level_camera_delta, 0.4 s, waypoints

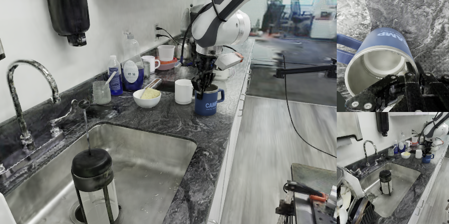R 124 363 857, -9 99 6, -64 -1 -77, 8. Camera 601, 0 45 89, 100 0 0

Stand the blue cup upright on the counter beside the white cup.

R502505502501499500492
